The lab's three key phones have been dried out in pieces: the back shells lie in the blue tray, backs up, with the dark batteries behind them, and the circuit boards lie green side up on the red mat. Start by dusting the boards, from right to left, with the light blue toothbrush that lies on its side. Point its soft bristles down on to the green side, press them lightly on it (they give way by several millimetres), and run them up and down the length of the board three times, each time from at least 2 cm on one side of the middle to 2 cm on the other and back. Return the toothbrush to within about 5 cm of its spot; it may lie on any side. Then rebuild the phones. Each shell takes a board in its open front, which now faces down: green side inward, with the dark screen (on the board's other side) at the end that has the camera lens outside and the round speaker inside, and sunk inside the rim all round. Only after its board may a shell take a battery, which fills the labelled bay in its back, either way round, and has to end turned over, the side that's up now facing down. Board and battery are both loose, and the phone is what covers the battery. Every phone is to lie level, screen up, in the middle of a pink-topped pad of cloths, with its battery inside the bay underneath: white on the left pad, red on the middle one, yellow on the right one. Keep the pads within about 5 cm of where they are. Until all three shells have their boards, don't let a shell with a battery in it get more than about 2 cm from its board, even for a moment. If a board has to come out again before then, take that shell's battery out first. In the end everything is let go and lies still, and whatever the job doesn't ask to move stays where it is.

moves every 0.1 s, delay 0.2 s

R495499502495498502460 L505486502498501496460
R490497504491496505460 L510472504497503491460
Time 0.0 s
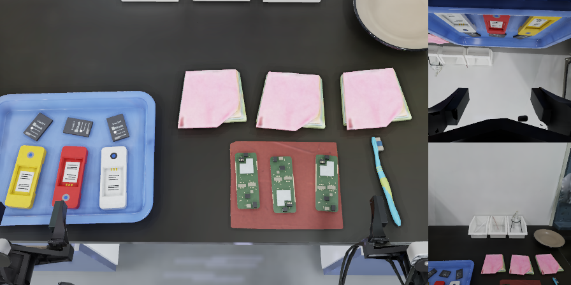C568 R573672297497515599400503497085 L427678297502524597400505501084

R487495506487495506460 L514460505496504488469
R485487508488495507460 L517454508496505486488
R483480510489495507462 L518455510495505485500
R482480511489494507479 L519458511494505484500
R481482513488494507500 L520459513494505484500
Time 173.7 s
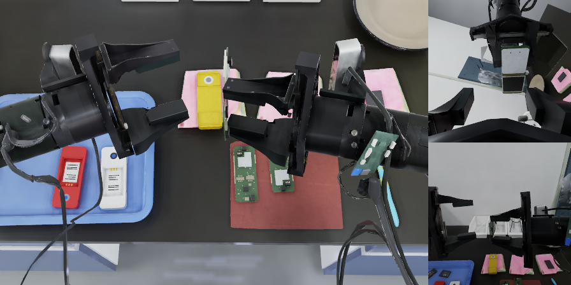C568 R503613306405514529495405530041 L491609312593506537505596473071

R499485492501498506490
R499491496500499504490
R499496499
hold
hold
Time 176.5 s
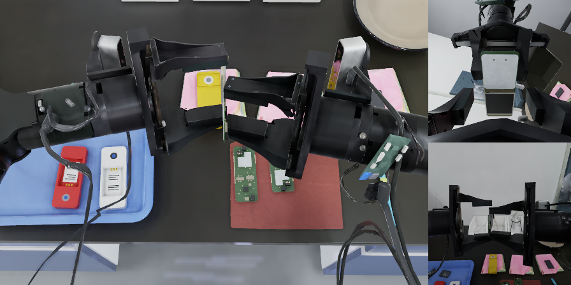C568 R502606303404507526501404529041 L502609311597507524500595470071

L500500501500500500460
L500500501500500500460
L499500500500500500460
L499500500500500500460
L500500500500500500460
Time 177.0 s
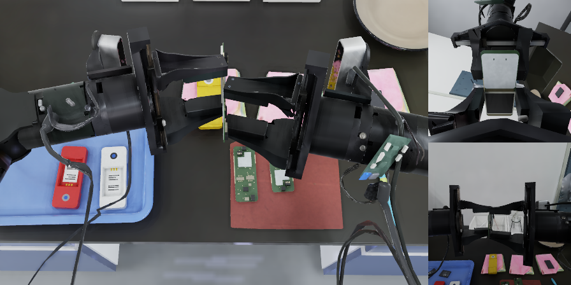C568 R502606303404507526501404529041 L502609311597507524500595470041

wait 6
R500501500500500500522
R500501500500500500522
R500501500500500500519
hold
hold
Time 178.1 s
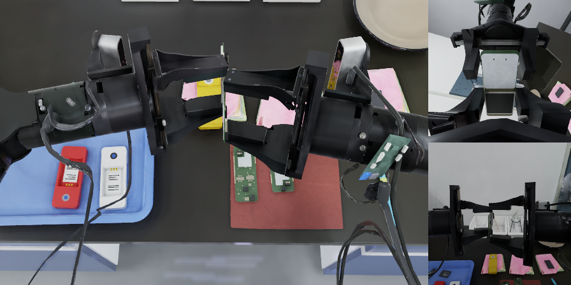C568 R502606303404507526501404529060 L502609311597508524500595470041

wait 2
R514506503501506498500
R528511506503511496500
R530512507503512495500
R523522510503510490500 L489506504501496503490
R515533514502508484500 L478513507502493506490
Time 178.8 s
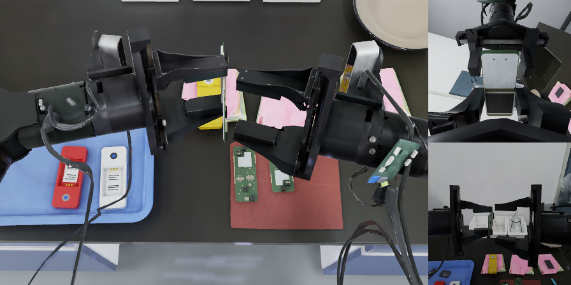C568 R507608304406508532501404528061 L502609311597508524500595470041

R511534514501506484500 L477514507502492507490
R510538517501506482500 L486522509501496511490
R510542520501505481500 L497529512501499516490
R508537519500505484500 L501527510500501515490
R508541520500504482500 L503531515500502517490
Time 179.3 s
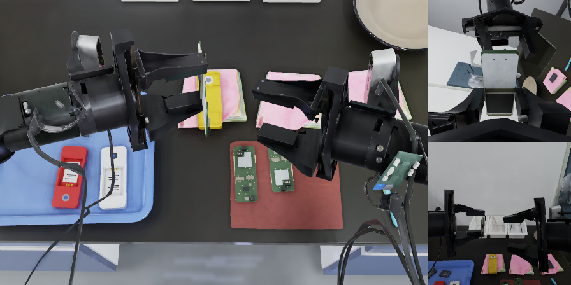C568 R512618307411523539486404524061 L496614315594516531493596472041

R509543521501503480500 L506534515500503518490
R508536518501503483500 L506528512500503515490
R510537519502503481500 L505530513501503516490
R512538520504502479500 L505533516501503518490
R511531518503502483500 L504525512502502515490
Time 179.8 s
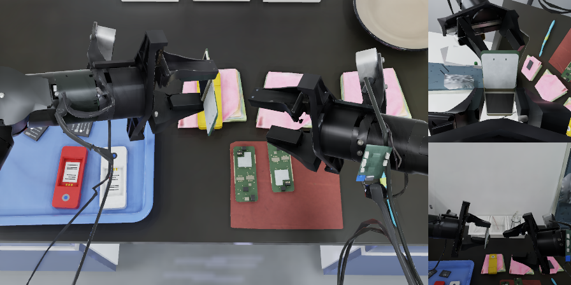C568 R514632312419543540464410524061 L498626320589537528471592472041

R513530519504502482500 L503528514502502516490
R514531520506501480500 L502530517503502518490
R513524518506501483500 L502523514503502515490
R515525520507501482500 L500526516504502517490
R517525521508500480500 L499528518506502518490
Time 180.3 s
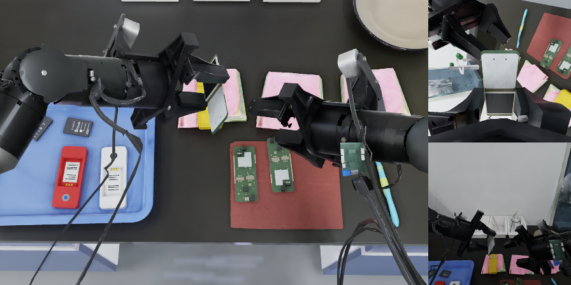C568 R517646317430560538444420522061 L499639327579556524450583474041

R514519519508500483500 L498520515506501515490
R516520520509500481500 L497523518506501516490
R518521522510499479500 L496524522507501518490
R516514520510500483500 L496517518507501515490
R518515522510499482500 L494519520508501517490
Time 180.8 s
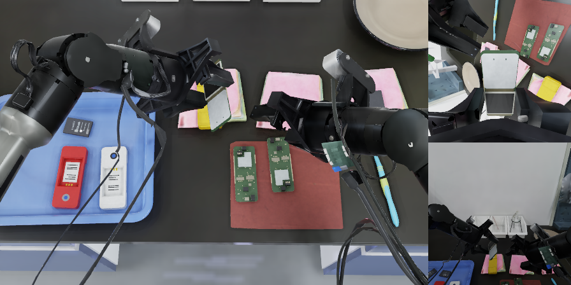C568 R521657320443573538427434517061 L500651333567571522432570479041

R520516524511498480500 L494520523510502519490
R517510521511498484500 L495512519510501515490
R518510523512497482500 L493514522511501516490
R519511525513495480500 L492515526512502518490
R521513528514493476500 L491518532514502522490
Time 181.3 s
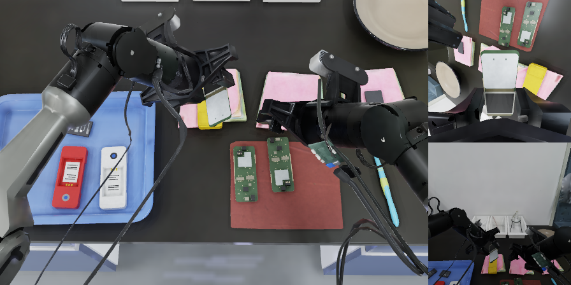C568 R525665325457582538414450511061 L500664340550583523418554483041

R522512529515492475500 L490521534515502524490
R520508530516491475500 L490521534515502524490
R519505530517491476500 L491519535515503524490
R516499526515493482500 L492507528513503518490
R514496525515493484500 L492508524512503516490
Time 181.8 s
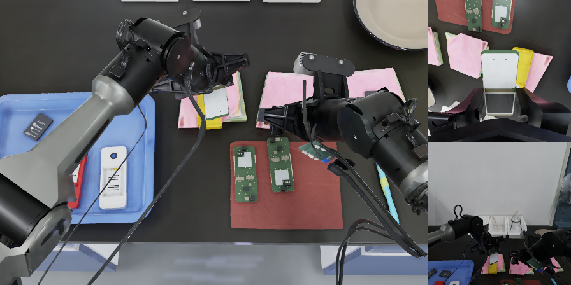C568 R530674330475588540403474498061 L499679350527592528405531491041

R513494524514492484500 L492510522511503515490
R512494525515492484500 L492511522511503515490
R510491522513493487500 L492501519511502511490
R508488518512495491500 L492496515509502508490
R507486515511497494500 L493492513508502506490
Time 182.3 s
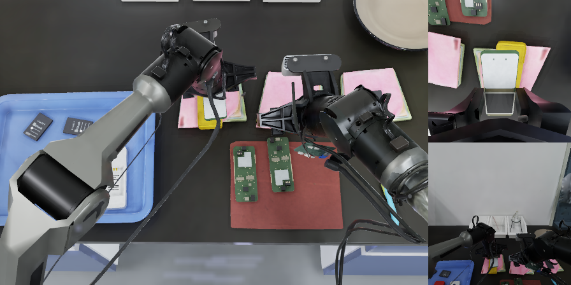C568 R533679335487589544401492487061 L499693356511595529401513494041

R506485513510498496500 L494492512508502506490
R507485513510498496500 L493491511508502506490
R507485513510498496500 L493488510508503505490
R506486511509498496500 L493485510509503504490
R506488508507499497500 L493483511509503504490
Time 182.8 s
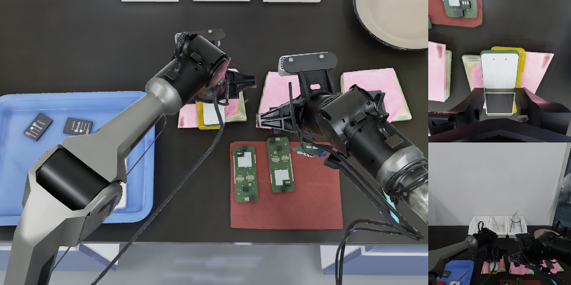C568 R534679337489588547401496485061 L498701356506596526400508494041

R504491505505499498500 L494484511509503504490
R503494503503499499500 L493486511508503505490
R501497502 L493485511508503505490
L494480511509503504490
L493478511509503504490
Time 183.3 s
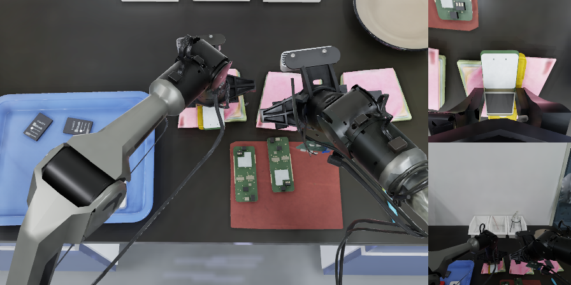C568 R535676339491585552401499483061 L498705356504597525400506494041

L493477510509503504490
L493477510509503504490
L493477510509503504490
L493477510509503504490
L493478509509503503490
L495481507507502502490
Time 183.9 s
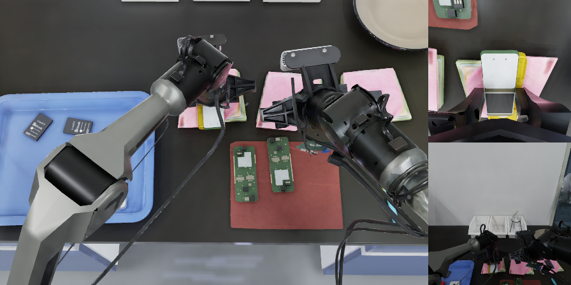C568 R535676339491585552401500483061 L498705357504597526400505495041

L497489505505501501490
L498497503
hold
hold
hold
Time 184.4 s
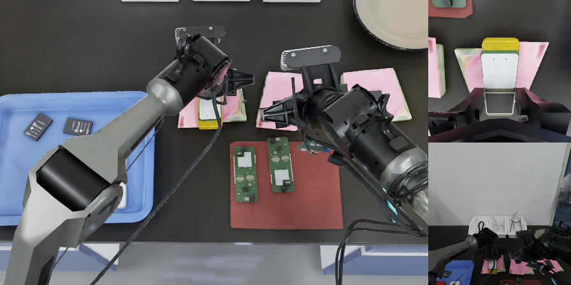C568 R535676339491585552401500483061 L496700359502595532400503497041

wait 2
L500503501
L499505501499499501490
L499508502
L498509502
L499510501498499501490
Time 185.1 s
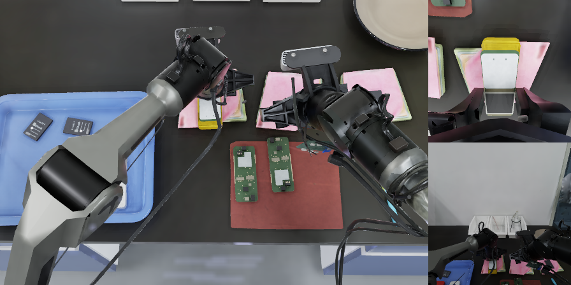C568 R535676339491585552401500483061 L496701359502595532400504497041

L499511502
L499509502
L500506502
L500504502
L499503502
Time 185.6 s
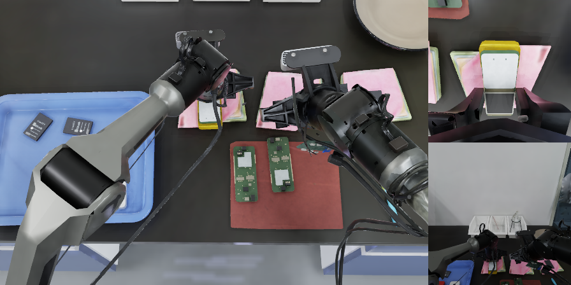C568 R535676339491585552401500483061 L496703359501595531400502496041

L499503502
L499503502
L500503502
hold
hold
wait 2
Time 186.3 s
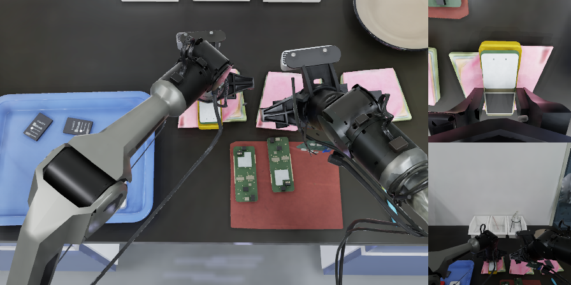C568 R535676339491585552401500483061 L496704359501595531400502496041

L500500499499500501490
L499501499
L499503499
L498504498
L498505498
L498505498
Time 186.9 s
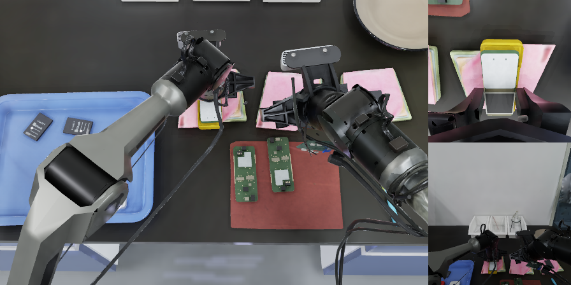C568 R535676339491585552401500483061 L497704360501595531400502496041

L499505498498500501490
L499506498
L499505498
L499503498
L499502498
L499502498
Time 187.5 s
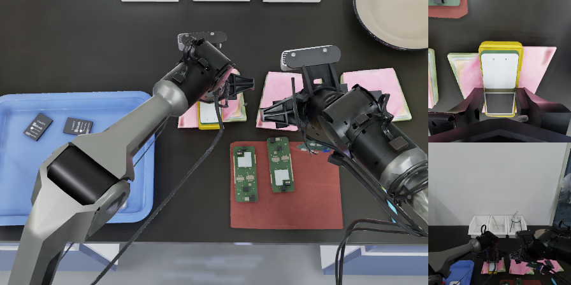C568 R535676339491585552401500483061 L497706360500595530400502496041

L499501498
L499502498
L499502498
L499501498
L499501499
hold
hold
hold
hold
L500501500
L500502500
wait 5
L500501500500500501514
L500501500500500501511
L500501500500500500510
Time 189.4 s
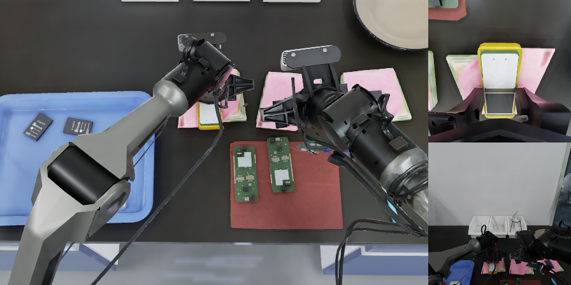C568 R535676339491585552401500483061 L496706359500596529400501496041

hold
hold
L500498500
L499483501503501498500
L498468501505501497500
L498455502507501495500
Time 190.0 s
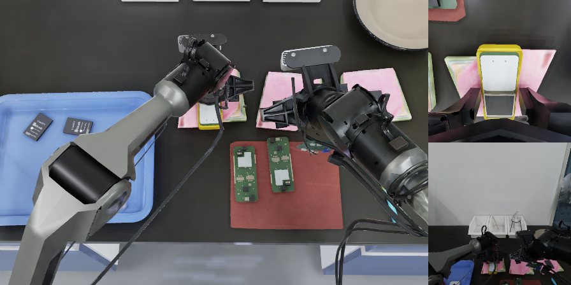C568 R535676339491585552401500483061 L496707359499596529400501496051

L486457506506504495500
L472466506504507497500
L464474507503509499500
L460483508502510499500
L460488507502511499500
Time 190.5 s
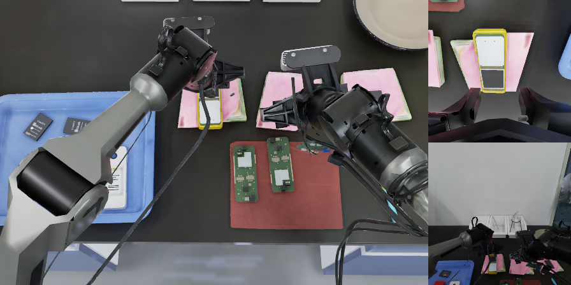C568 R535676339491585552401500483061 L491693360505594534400505500051

L460492506502511500500
L474495505502508499500
R489497508500501501500 L474498504502508499500
R477494516500502503500 L470499503502509499500
R468493522500503504500 L464500502502511499500
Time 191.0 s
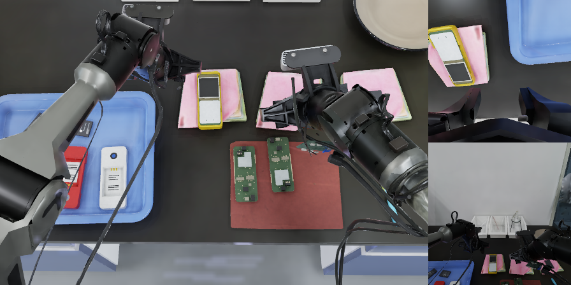C568 R535675340491584553401500483061 L474689362508594533401504512051

R477498513499502502500 L474499504502507499500
R476499512499503502500 L474500502503507499500
R473498513499503502500 L471501500503507499500
R466496517500504503500 L465501498503509499500
R476497511499503502500 L474501501503507499500
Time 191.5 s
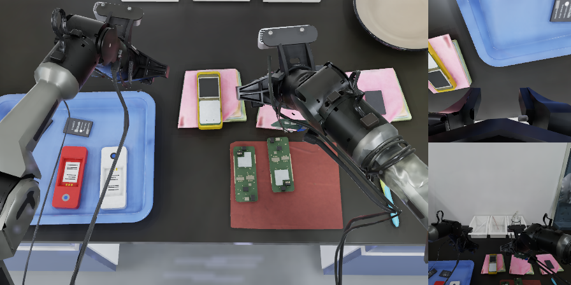C568 R524673348488583554401495486061 L460689362510594532403503522051

R475497509500503502500 L475501500504506499500
R472497510500503502500 L472502497505507498500
R464496513500503503500 L466503495505508499500
R475496508500502502500 L475502498504505499500
R474496505500503503500 L475502497504505499500
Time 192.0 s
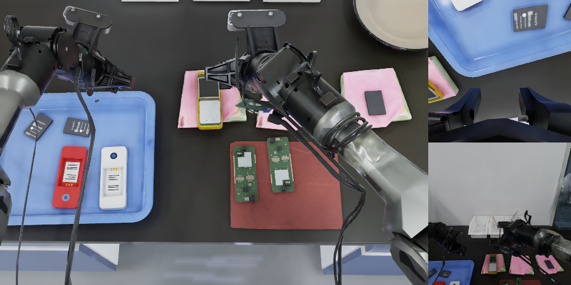C568 R511673355486583555401490490061 L446689359513593533406501533051

R471495506501504503500 L473502495505505499500
R463494508501504505500 L466504492506507500500
R474494504501503503500 L475503496505504499500
R488493499 L476505494505504500500
R500490497 L474506491505503500500
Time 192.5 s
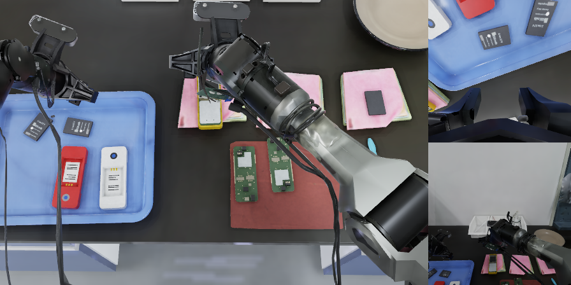C568 R497675360484582555401485494061 L432689355514592536409497541051

R503487498 L468508488506505501500
R503486498 L476506494505503500500
R503487498 L477510493504503500500
R503489497 L476514490503502500500
R502489498 L473517487503502501500
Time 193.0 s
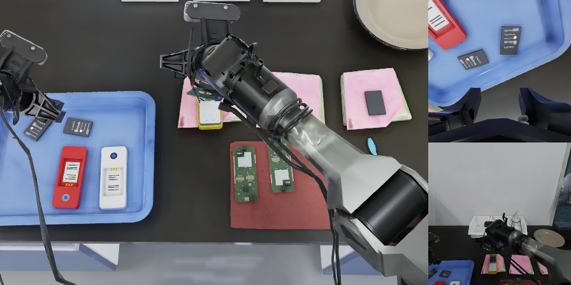C568 R495676360484583554401485495061 L420690350513591540413492548051

R501491498 L479515491
R501496499 L488518497500500499500
L494521500498499497500
L497524501497498496500
L499527500496498495500
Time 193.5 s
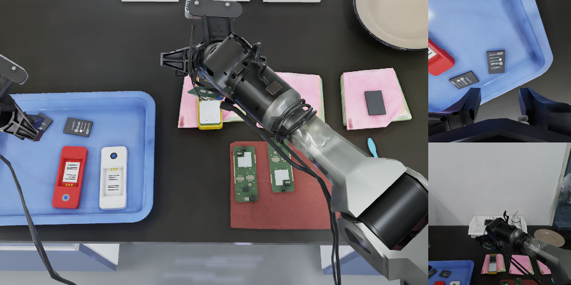C568 R496673359484582556401485495061 L411694344512590542416487552051

L499525501496497495500
L500522501496498496500
L500520501496497496500
L501520501497497496500
L500520501497498496500
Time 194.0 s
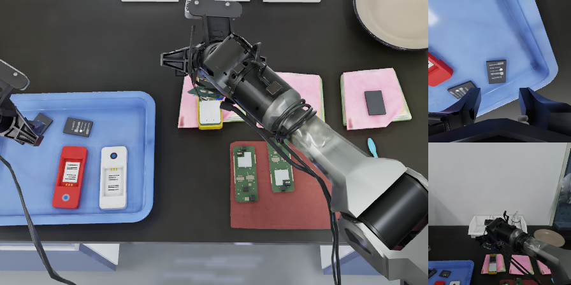C568 R496673359484582556401485495061 L410699344513591538416490553051

L500519501497498496500
L501516501497498496500
L502513501498497496500
L503511502499497496500
L503510502499497496500
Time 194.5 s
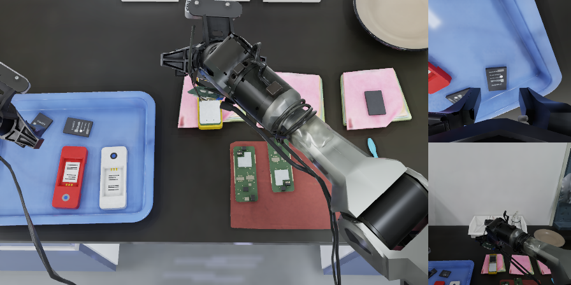C568 R496673359484582556401485495061 L409702343514592536416492554051

L503511501498497496500
L503511501498497496500
L502509501499498497500
L501505501
L501502500
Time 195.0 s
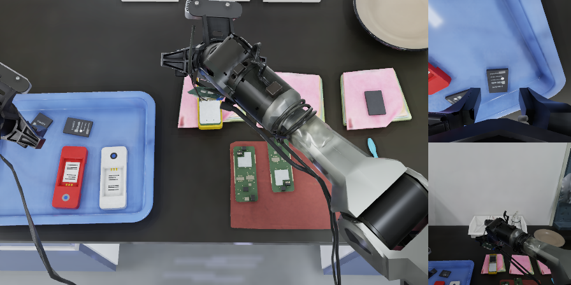C568 R496673359485582555401485495061 L409704343515592535415494553051

hold
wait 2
R499515501498500498500
R499530502496500496500
R499543503494500494500
R498538502495500495500
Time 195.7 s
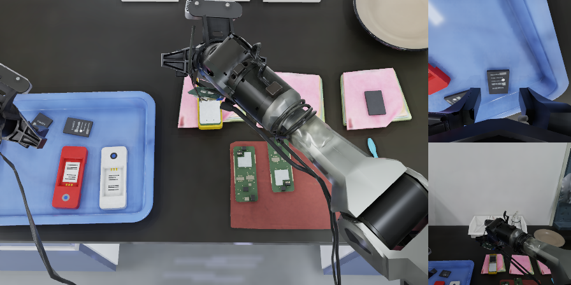C568 R496674359485582555401485495061 L409705344516592535415495552051

R498539502494500495500
R498540501494500495500
R498543501494499494500
R498531501496500496500
R498527501496500497500
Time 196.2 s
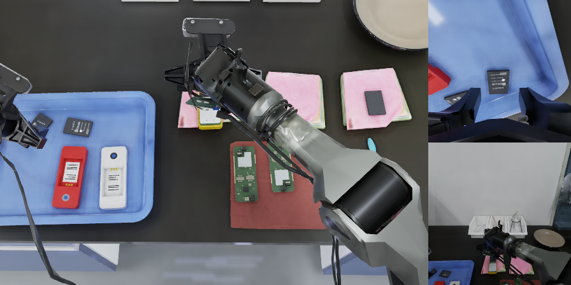C568 R496690359492587548400493496061 L409705344516592535415495552051

R497523502497500497500
R497521502497500497500
R498519501497500498500 L498506501498500499500
R499514500 L497510501
R499511500498500499500 L497512501497499499500
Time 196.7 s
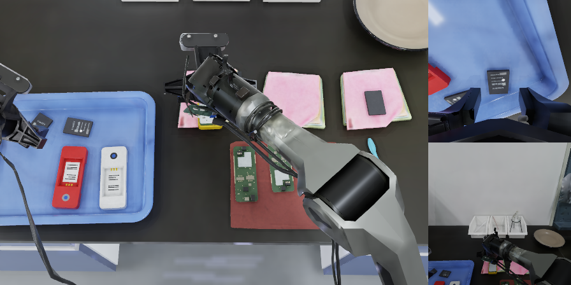C568 R496701359496590543400497496061 L409705344516592535415495552051

R499509500 L496509503
R500509500498500499500 L497507504498499499500
R499508500 L497507504
R499508500499500499500 L497507504498499499500
R499507500 L498507503
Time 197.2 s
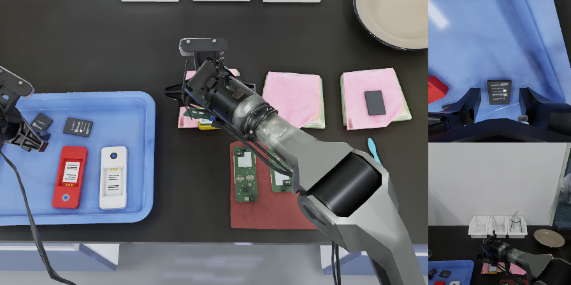C568 R496705359497591541400499496061 L409710343517593531415498552051

R499505500 L498504504
R499503500 L498501503
R500502500 L498501503
R500502499 L498501503
R500502499 L498501502
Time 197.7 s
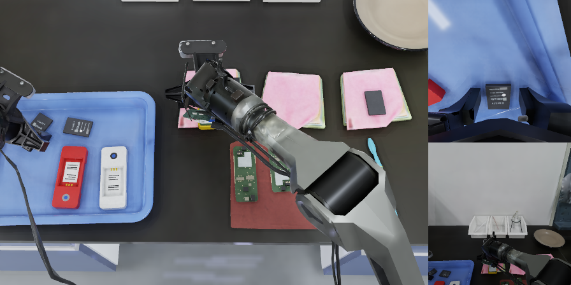C568 R496707360497591541400499496061 L409712343518594530414500552051

R500502499 L498501502
R500502500 L499501502
hold
hold
hold
hold
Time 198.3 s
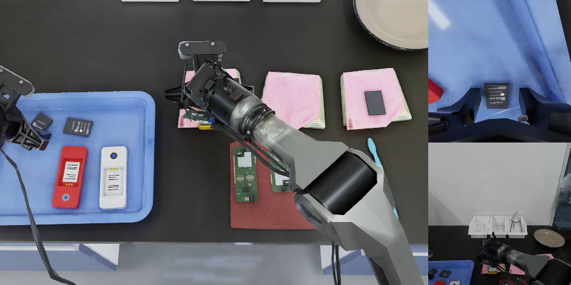C568 R496708360497591541400499496061 L409712344518594530414500551051

hold
R501500499499501499460 L500500500500500500460
R501500499499501499460 L500499500500500500460
R501500499499500499460 L499499500500500501461
R501500499499500500460 L499499499500500501467
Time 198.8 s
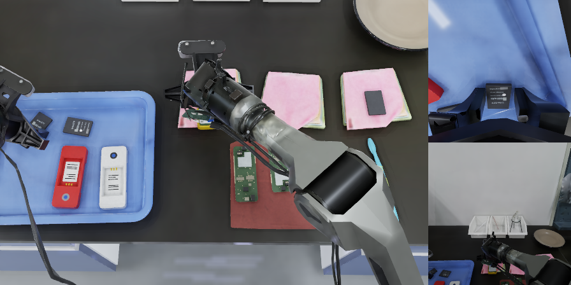C568 R496707360498591541400499496048 L409712344518594530414500551036

R501477500503500503460 L500476501506500503467
R502453501506500506460 L500453503512500505467
R519443507508499507490 L511436506516496501490
R535440513508498507490 L522431509517493497490
R546459516506498505490 L532444508513492492490
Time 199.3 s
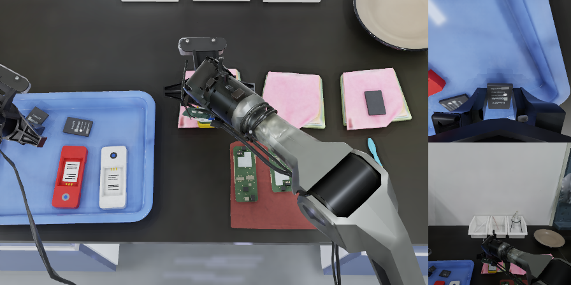C568 R496702359496590543400498496047 L408705345516592536413495549033

R547477517504498503490 L537457506509492488490
R543488515503497502490 L537465504507492487490
R527493511502497502490 L528474503505494490490
R526494510502497502490 L528476503505495489490
R530495510503497503490 L530476503504495488490
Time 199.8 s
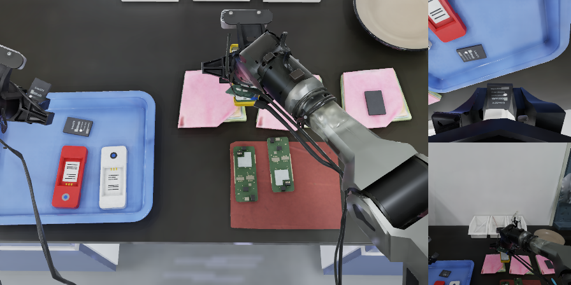C568 R514689364494589546400496494047 L418686349519584551408497538033

R537496510503498502490 L534472503504494486490
R529495510503499503490 L527476502504495489490
R529496509504499502490 L527475502504495489490
R531496507504498503490 L530473503504495487490
R537497507504498502490 L534471503504495485490
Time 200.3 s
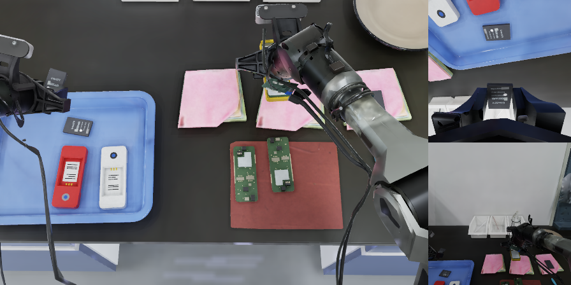C568 R528689366494589545400497492047 L428680349526579555405510531033

R528497507504499503490 L527474502503496488490
R528497506504500502490 L527473501503497488490
R531498504504500502490 L529471500503496487490
R537498504505500502490 L534468500503496485490
R529498505505500503490 L528472500503497488490
